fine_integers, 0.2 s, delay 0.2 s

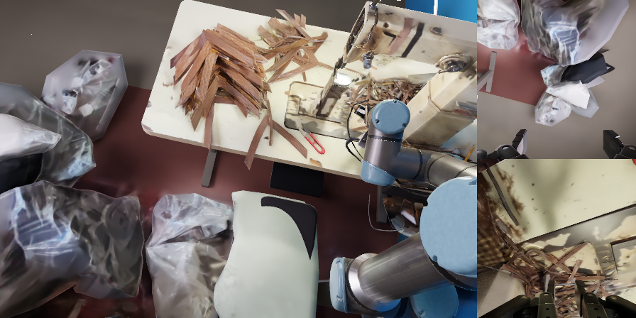R 485 -558 96, 36 -39 -85, 67 74 -5, 26. L 373 539 423, 45 2 -89, 0 100 3, 88. Camera 90 -12 981, 34 -12 -93, -16 -99 7
48533,-55844,9566,9267,24515,-3357,2644,37313,53929,42267,135,26695,322,8755

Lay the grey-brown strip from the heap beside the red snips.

50454,-61641,4936,9670,23803,-3695,2588,37315,53931,42272,135,26694,323,8760
